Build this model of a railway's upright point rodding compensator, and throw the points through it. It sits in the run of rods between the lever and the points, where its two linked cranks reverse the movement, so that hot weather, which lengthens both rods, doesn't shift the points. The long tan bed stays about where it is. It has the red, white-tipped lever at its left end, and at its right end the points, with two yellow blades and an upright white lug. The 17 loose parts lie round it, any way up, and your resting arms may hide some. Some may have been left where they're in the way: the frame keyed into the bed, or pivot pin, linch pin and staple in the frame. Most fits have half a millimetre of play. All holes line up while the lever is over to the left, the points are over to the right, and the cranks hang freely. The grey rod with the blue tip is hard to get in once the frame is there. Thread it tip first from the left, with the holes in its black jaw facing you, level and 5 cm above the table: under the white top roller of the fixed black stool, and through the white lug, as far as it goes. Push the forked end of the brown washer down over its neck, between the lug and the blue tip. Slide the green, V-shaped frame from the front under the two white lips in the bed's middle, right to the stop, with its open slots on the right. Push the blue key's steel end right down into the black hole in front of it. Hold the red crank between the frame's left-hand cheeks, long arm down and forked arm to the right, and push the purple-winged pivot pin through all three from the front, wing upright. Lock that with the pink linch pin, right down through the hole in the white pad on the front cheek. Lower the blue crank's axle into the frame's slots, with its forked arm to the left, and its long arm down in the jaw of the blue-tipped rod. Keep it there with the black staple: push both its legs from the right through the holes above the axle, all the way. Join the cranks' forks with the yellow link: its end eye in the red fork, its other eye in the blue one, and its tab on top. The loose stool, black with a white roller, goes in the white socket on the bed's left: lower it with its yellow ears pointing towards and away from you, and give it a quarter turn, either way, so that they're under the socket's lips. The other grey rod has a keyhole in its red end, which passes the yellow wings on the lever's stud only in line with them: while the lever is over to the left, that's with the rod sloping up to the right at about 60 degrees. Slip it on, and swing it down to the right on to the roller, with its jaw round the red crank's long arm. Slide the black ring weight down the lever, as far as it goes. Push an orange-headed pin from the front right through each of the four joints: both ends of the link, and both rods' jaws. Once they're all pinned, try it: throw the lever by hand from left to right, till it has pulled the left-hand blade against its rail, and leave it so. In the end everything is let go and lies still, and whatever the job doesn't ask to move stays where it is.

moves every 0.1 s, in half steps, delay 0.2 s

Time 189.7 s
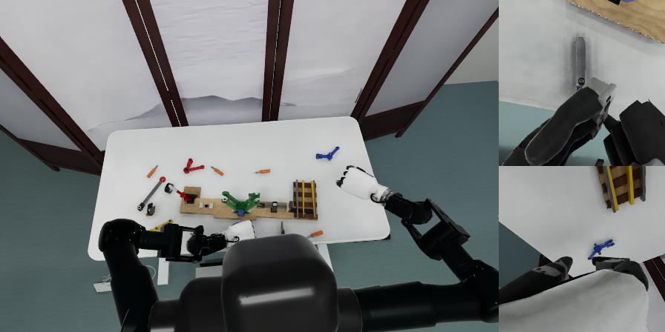C562 R580729354503593537409487540022e622669263 L494782318510598484596495528009e409699303

L500500500500500500521
L500500500500500500521
L500500500500500500510
hold
hold
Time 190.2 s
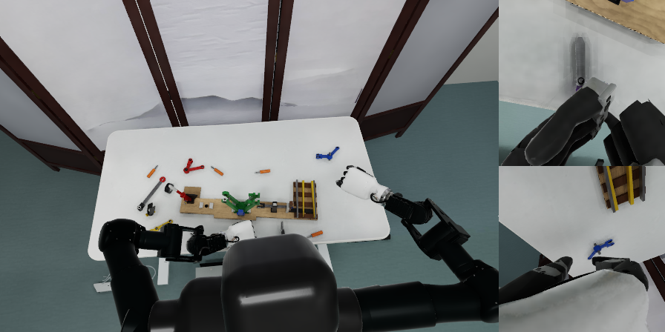C562 R580729354503593537409487540022e622669263 L494782318510598484596495528018e409698303

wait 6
R474510488497494499500 L500494500
R449522478495486498500 L500486500
R435528473493482498500 L500482500
R455518482496488499500 L498488501
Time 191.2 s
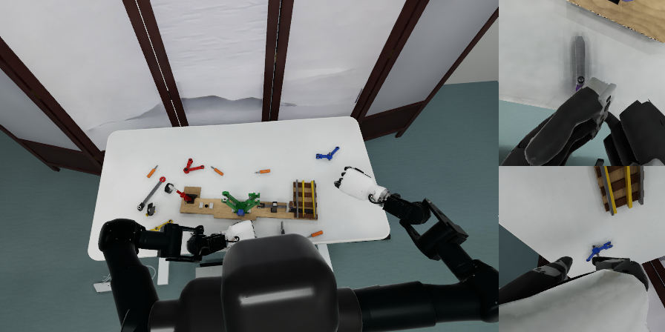C562 R577730353502593536408488538022e622669264 L494782318510598484596495528018e409698303

R455516482496486499500 L498480501
R446522475492482496500 L498466501
R435524473491480499500 L499460503
R453514483496486499500 L497472503
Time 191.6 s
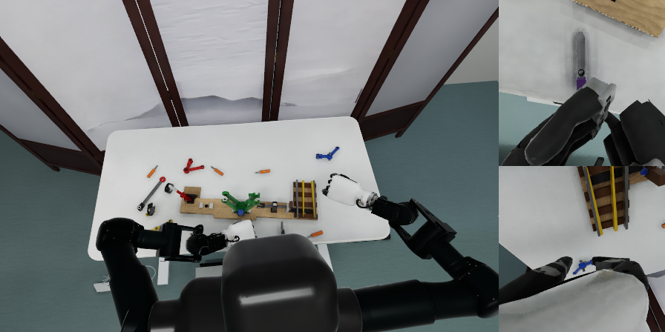C562 R566736348500595531404492527022e623674267 L495777317510598484596495528018e408695303

R453516483496486499500 L471480508500498500500
R444524476493482498500 L447478511501494502500
R432526472491480499500e492518535 L433476516503492503500
R450518480496486499500e493504528 L452484509503494501500
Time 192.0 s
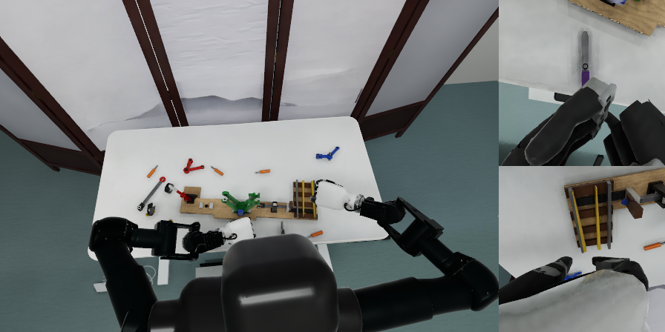C562 R557739344498596528402493518022e622678270 L491773318510598484596495529018e405692301

R450500493502486499500 L452484509503494501500
R443516478495484498500 L443480508501494502500
R434524471493480498500 L433476514503492501500
R452518479496486499500 L451482512503492501500
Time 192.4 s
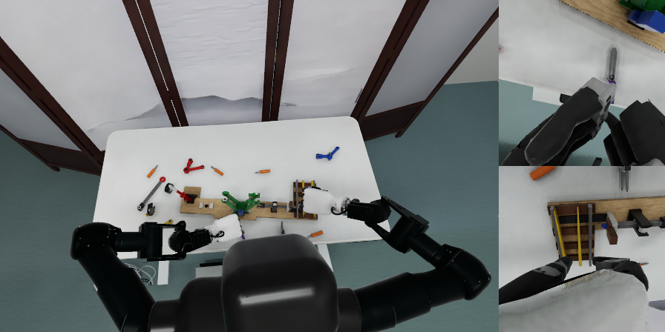C562 R547743340497597523400495508022e621681276 L481769320509598485594496533018e397686296

R451512484496486499500 L451484512501492502500
R442520476496484499500 L443480508500494500500
R433522475496480499500 L433476514503492501500
R450504491500486500500 L450484510503492501500
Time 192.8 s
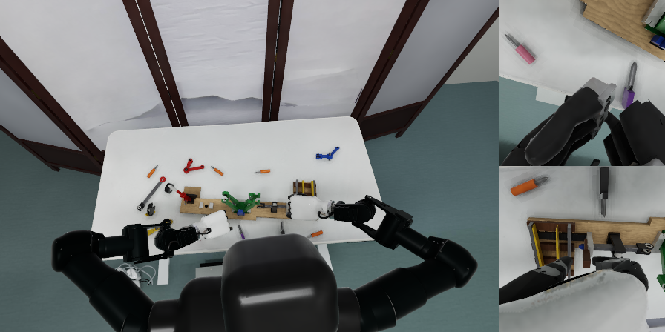C562 R537749335496598517400497497022e618685283 L471765322510599486593496537018e391681289

R451508488497486499500 L452484509503492501500
R444522476493484498500 L445480507501494502500
R434524471493482498500 L435476513503492501500
R453516481496486499500e467494544 L451482512503492501500
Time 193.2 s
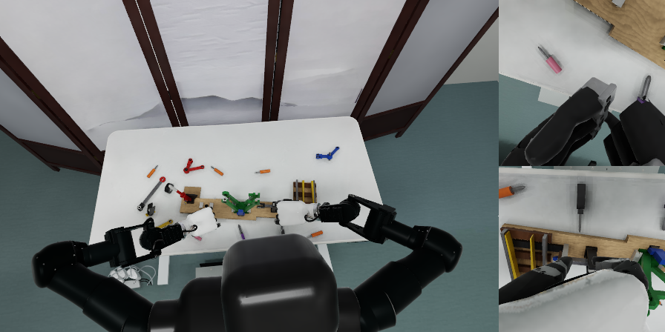C562 R527752331495599513401497487022e613686292 L461762323510599488591496541018e386677280

R451514484497486499500e463492544 L448484510501492502500
R441514485499484498500 L442480511501494502500
R432522472496482499500 L431476515503490503500
R453518477496488499500 L452484509503492501500
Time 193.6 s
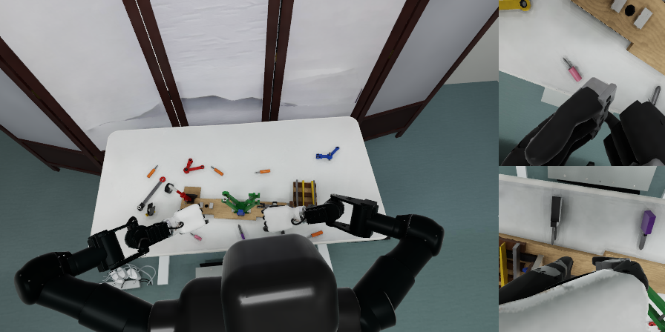C562 R517757327496599509403498477022e606687301 L451758325510599489589496545018e383674272

R455520476497494499500e457492535 L452484509503494501500
R448526474497496499500e447490541 L441480509501494502500
R432518478501492502500 L431476515503490501500
R453514481 L453482511503492501500
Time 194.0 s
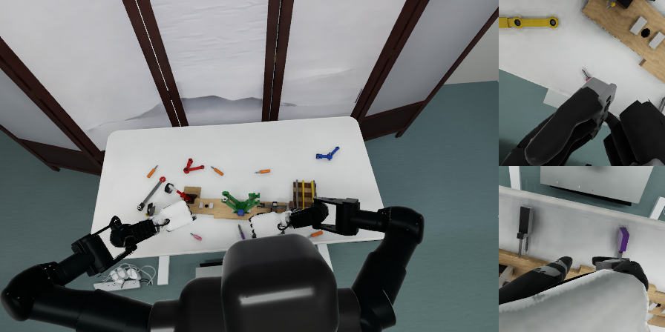C562 R505762321496600506404497471022e597690308 L438754327509599490587497549018e381671264

R454520474 L452482509503494501500
R447528471e440502528 L444478510503494501500
R442528464e433498531 L437476515503490501500
R449510483 L455482510503492501500
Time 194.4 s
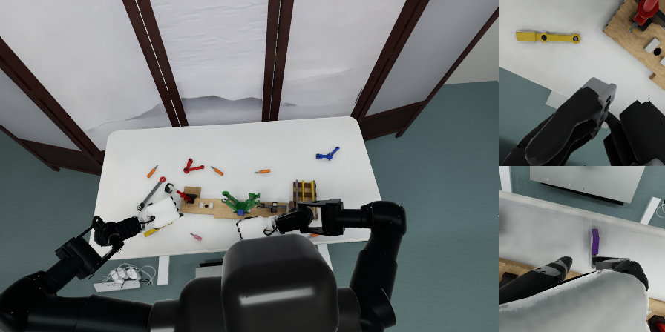C562 R497766318495600505405497470022e589692313 L430751329509599491585497552018e380670259

R477506489 L460484508503494501500
R495504493 L463484505
R501504497e481472511 L466486506501496502500
R501502497e475464513 L472488506
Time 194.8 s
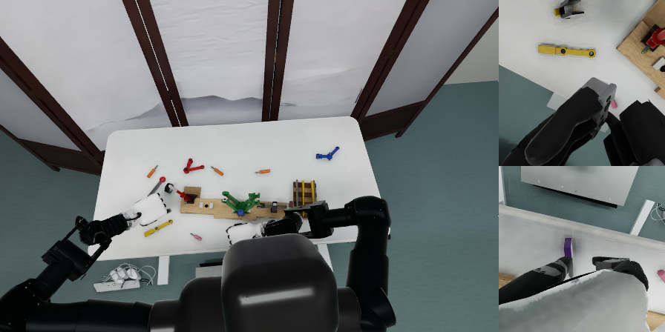C562 R489768314495600506405497469022e580692316 L421748331509599493583497556018e379669255

R494492507 L478490504500496500500
L481492505
R504502499 L484494504
Re479470508 L486494503503498501500
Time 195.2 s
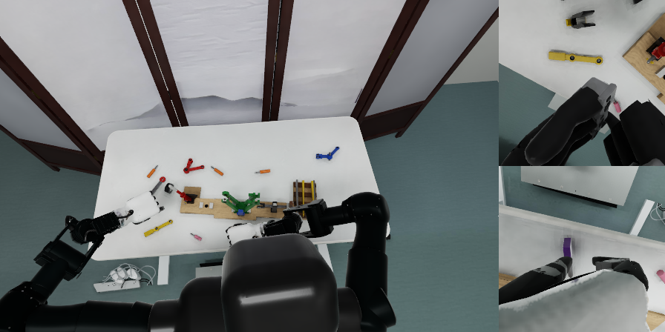C562 R489768314495600506405497468022e578688318 L416746332509599493582497558018e379669253

Re476468509 L486492503
R492494503 L486492503
R502502499 L488494502
R504502499 L494496500
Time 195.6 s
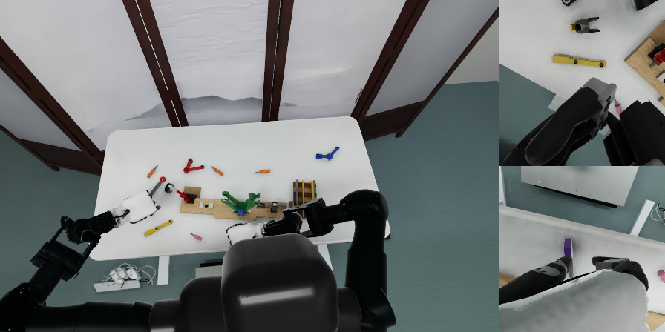C562 R489768314495600506405497468022e576685319 L413745332508599493581497558018e379669253

Re487484505
Re489486504
R496498501
hold
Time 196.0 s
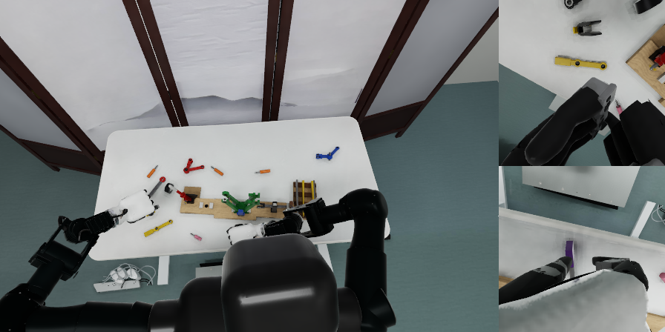C562 R489769314495600505405497469022e575684319 L412744332508599494581497558018e379669252

hold
hold
hold
hold
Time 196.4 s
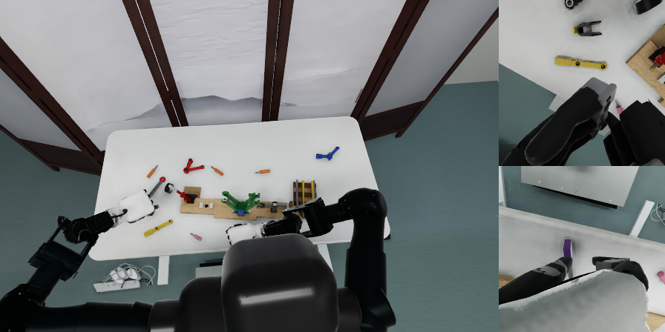C562 R489769314495600505405497468022e574684319 L412744332508599494581497558018e379669252

R507508508
R514518514
R519524517
R519524517e492498503
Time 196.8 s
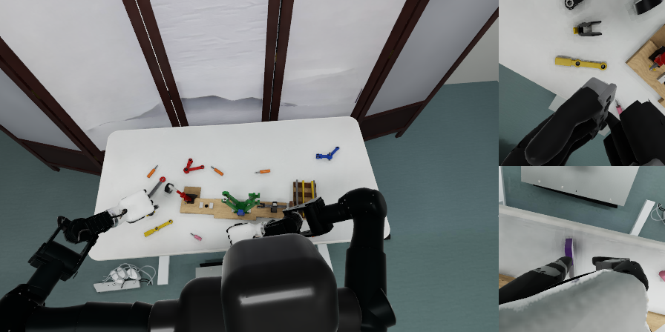C562 R490769315495600506405497468022e574684319 L412744332508599494581497558018e379669252

R512522510e484496504
R498516505
R497520499
R501524496
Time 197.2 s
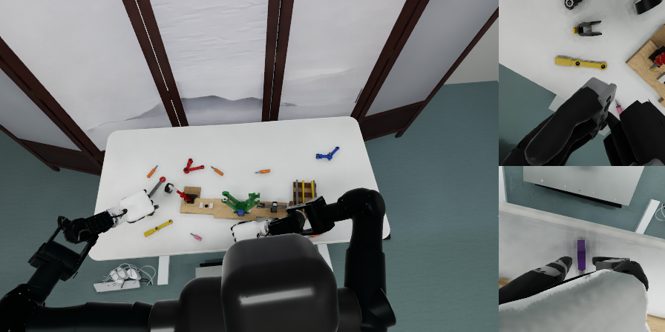C562 R492774318495600505405497469022e573684319 L412744332508599494581497558018e379669252

R501516497e482500502
R501514497e480496503
R494508502
R497512499
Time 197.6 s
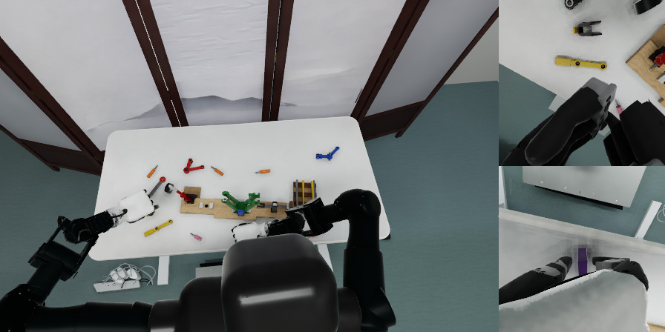C562 R493778318495600505405497469022e571686320 L412744332508599494581497558018e379669252

R499512498
R501512497
R501510497
R501508497e484496502
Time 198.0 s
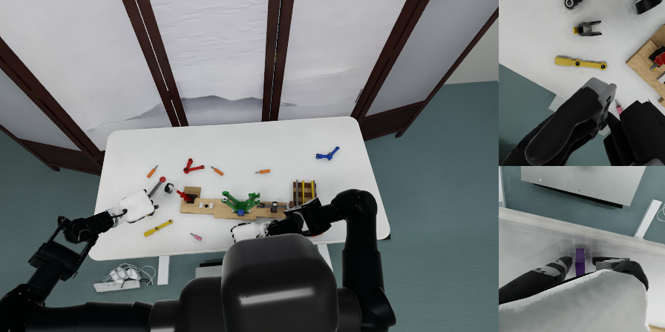C562 R492780318495600506405497469022e569687320 L412744332508599494581497558019e379669252

R501508497e484496502
R494504500
R497504499
hold
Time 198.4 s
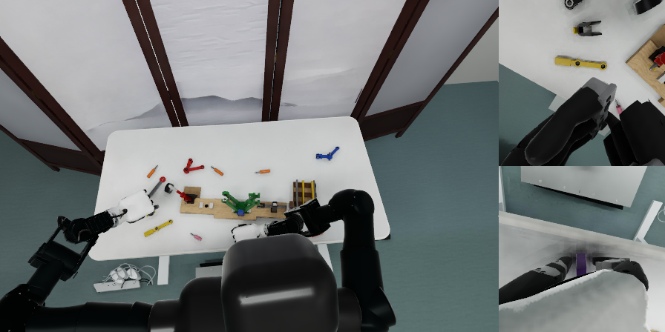C562 R492781318495600505405497469022e567687320 L412744332508599494581497558019e379669252

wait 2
R502504499
R500506500
R500504500
R502504499
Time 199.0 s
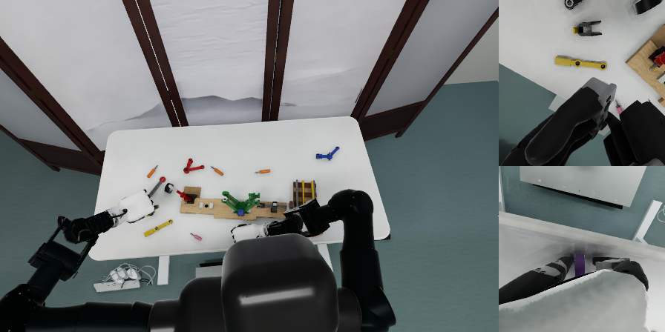C562 R492782318495600505405497468022e567687320 L412744332508599494581497558019e379669252

R502504499
R502504499
R502504499
R502504499
R502504499
R502504499
R502504499
R502504499
R502504499
R502504499
R502504499
R502492499
R502480499501500497500
R501482502
R499490504
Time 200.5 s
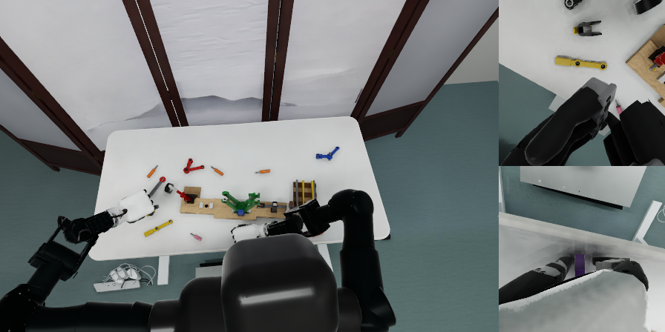C562 R492781317495600505405497469022e567687320 L412744332508599494581497558019e379669252

R501498502
hold
R498498501500500500475
R498498501500500500475
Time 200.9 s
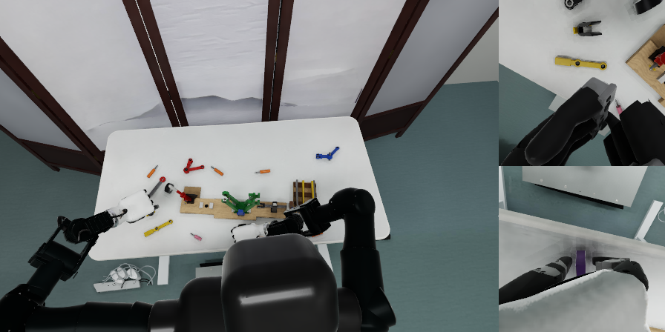C562 R493780317496600506405498468022e567685320 L412744332508599494581497558019e379669252

hold
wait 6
R500484500
R500466500
R501456504
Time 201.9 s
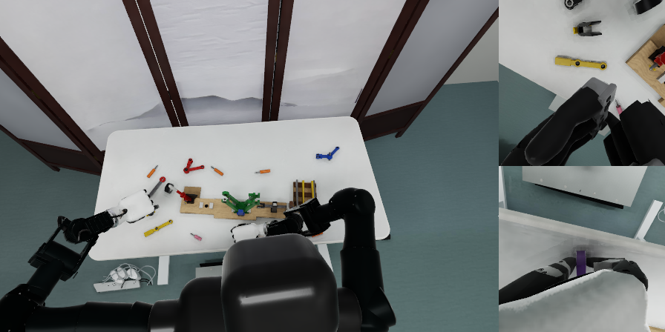C562 R492779317496600506405498468009e567684320 L412744332508599494581497558019e379669252

R502456506
R502474506
R501492504
hold
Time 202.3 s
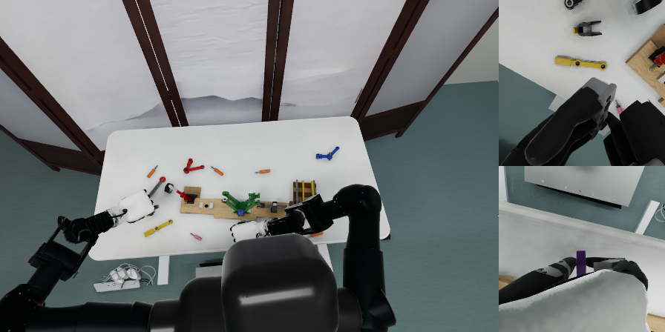C562 R492771317496600505405498468009e569679320 L412744332508599494581497558019e379669252

hold
L503514525500484494517
L506526547500468489517
L510534552498466488510
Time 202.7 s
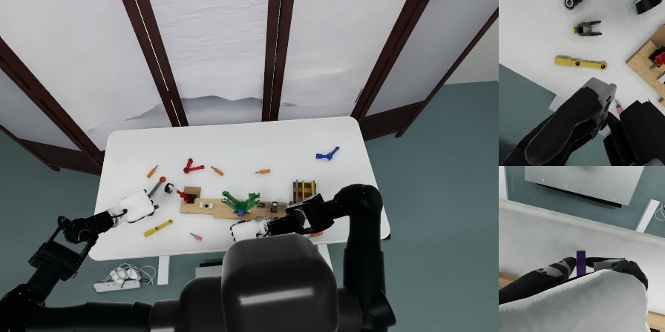C562 R492771317496600506405498468009e569678320 L412744334510599495580496560022e379669253

L513532553498466488500
L512532555500464487500
L514532555499466485500
L513530553497466486500
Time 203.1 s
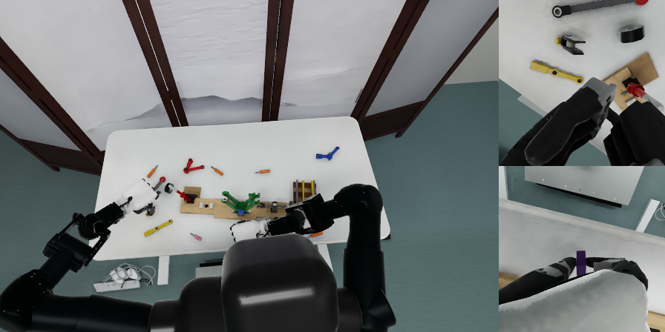C562 R492771318496600506405498468009e569678320 L414748346520598500560488579033e380671261

L516526554498464488500
L518524555500466487500
L518524555500466487500
L519526557500464487500
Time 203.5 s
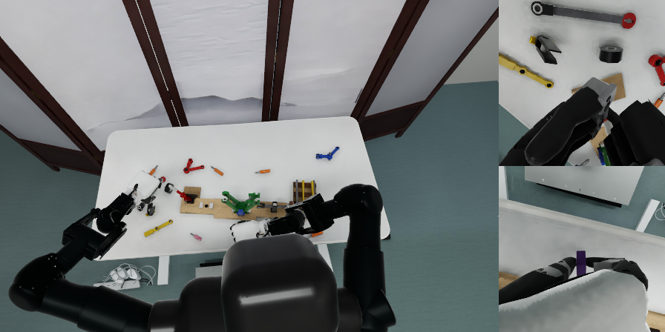C562 R492771318496600506405498468009e569678320 L416753360530595508532482593033e383675273

L521528556499466485500
L523528556499466485500
L523528556500466487500
L528528554500466487500
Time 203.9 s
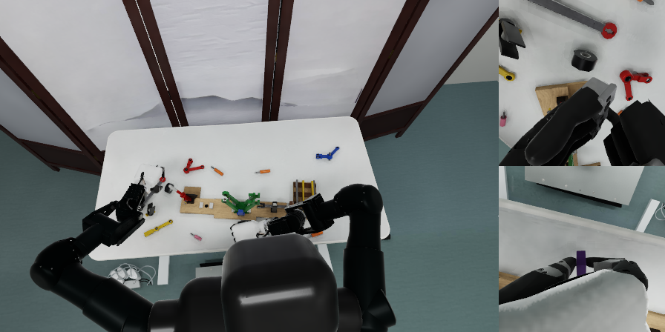C562 R492771318496600506405498468009e569678320 L418756372535592517506480598033e387680282

L527530552499466485500
L529530549499466485500
L528532547500464487500
L533534543502466487500
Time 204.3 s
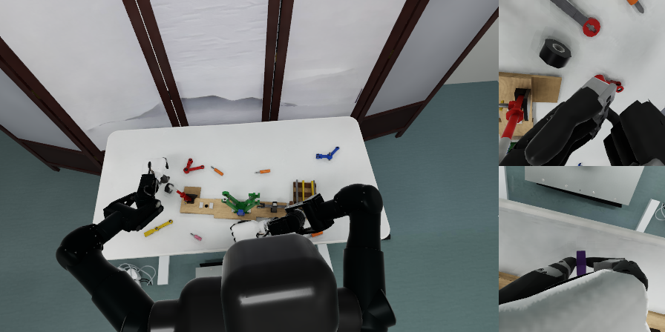C562 R492771318496600506405498468009e569678320 L421760384538588527478480596033e394687292

L535538538501466485500
L524528519499480492500
L524524514498484494500e554488536
L521520522501476491500
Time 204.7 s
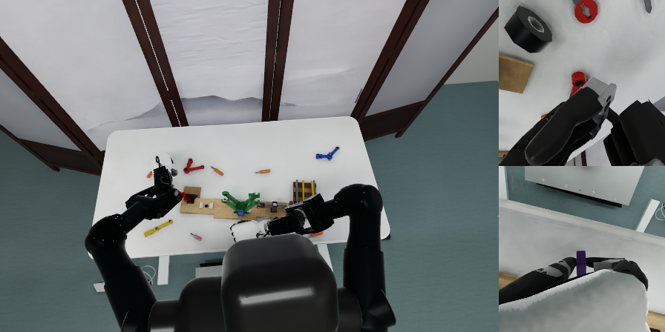C562 R492771318496600506405498468009e569678320 L425766393539584538453483586033e407693302

L531506531504480494500
L527512516501486496500
L522512509501490496500
L517514505501490497500
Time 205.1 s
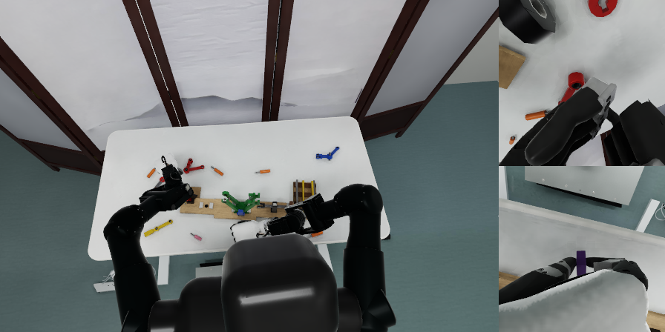C562 R492771318496600506405498468009e569678320 L428770396537582544439486578033e416692308

L513512502501490497500
L516510503501492497500
L512510504501492497500
L514512503501492497500
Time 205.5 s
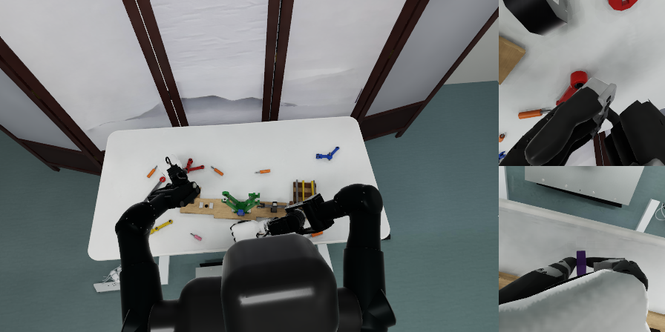C562 R492771318496600506405498468009e569678320 L430772397536581546433488573033e422693310

L509508501
L506504500
hold
hold
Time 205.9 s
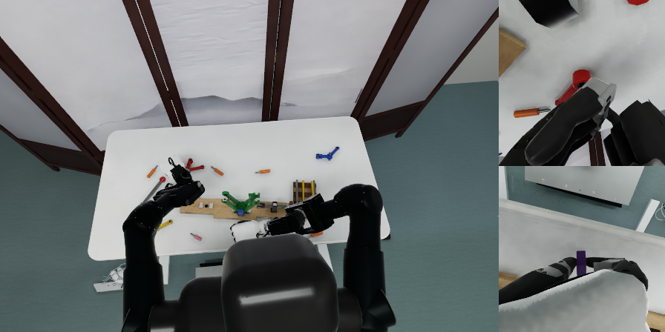C562 R492771318496600506405498468009e569678320 L432774398535580548430488570033e426694310

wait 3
L499512498
L498522501498502501500
L500528500
L502526499
L504516499
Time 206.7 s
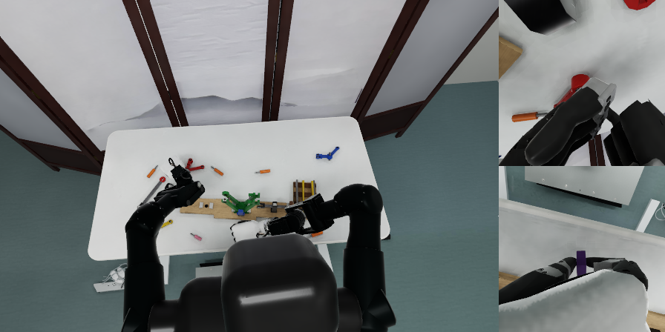C562 R492771318496600506405498468009e569678320 L431776398535580548430488571033e427696310

L504512499
L503514501e516502503
L503516501e518504502
L507508506
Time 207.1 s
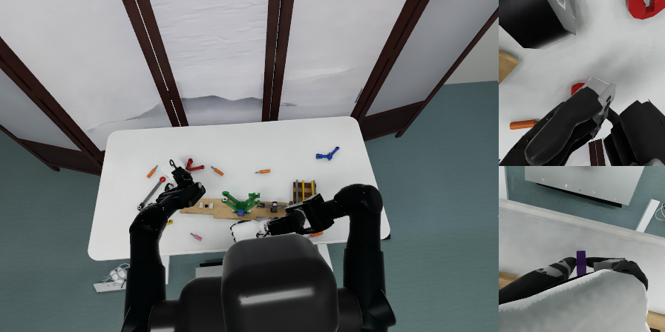C562 R492771318496600506405498468009e569678320 L431780398535581548430489571033e429699310

L503512503
L502516499
L504510499
L503506497
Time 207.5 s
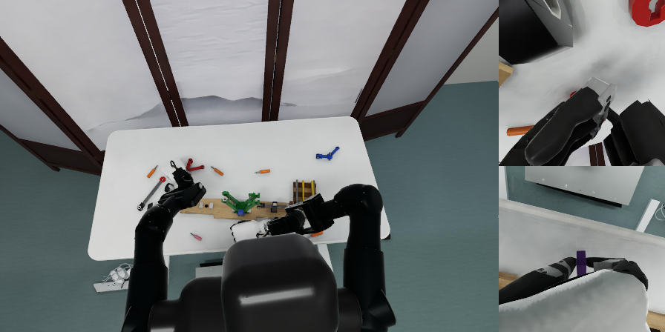C562 R492771318496600506405498468009e569678320 L431782399535581548430488571033e431701310

L501502497
hold
hold
hold
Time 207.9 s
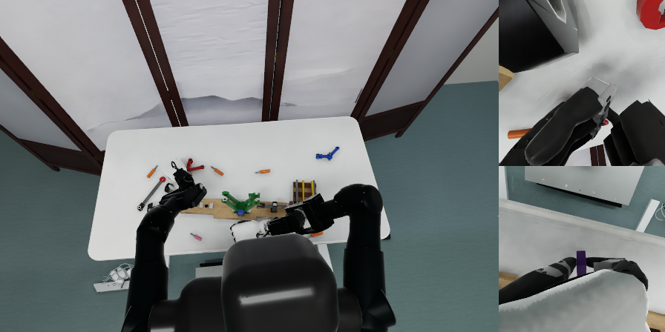C562 R492771318496600506405498468009e569678320 L432783398535581547431488571033e432702310

L498500501502500499463
L498500501502500499463
L500502500500500500483
L500500500500500500483
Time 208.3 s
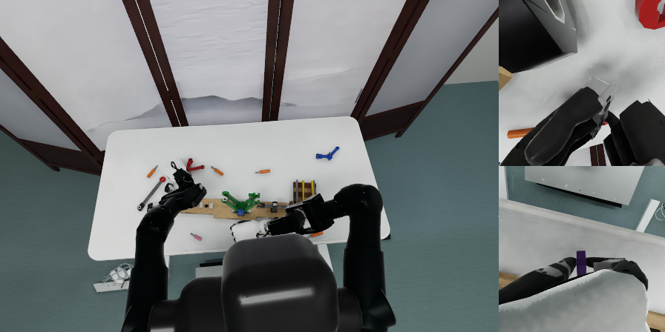C562 R492771318496600506405498468009e569678320 L432783398535580548431488571023e432702310

L502500499500500500483
hold
hold
hold
